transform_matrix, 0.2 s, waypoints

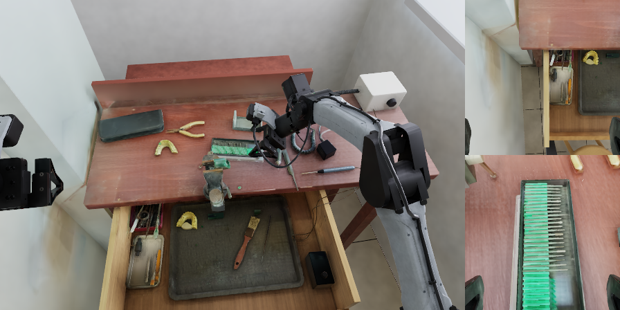R 528 -77 60, 15 71 -69, 98 -21 0, 90. L 271 348 318, 46 -1 -89, -1 -100 1, 98. Camera -2 50 727, 59 -7 -81, -12 -99 0
right matrix: 0.143 0.978 0.155 0.528 0.673 -0.211 0.709 -0.077 0.725 0.003 -0.688 0.060; gripper: 0.090
left matrix: 0.887 -0.011 0.461 0.271 -0.007 -1.000 -0.011 0.348 0.462 0.007 -0.887 0.318; gripper: 0.098

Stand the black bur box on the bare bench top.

right matrix: 0.140 0.979 0.151 0.528 0.666 -0.206 0.717 -0.076 0.733 0.001 -0.681 0.059; gripper: 0.088
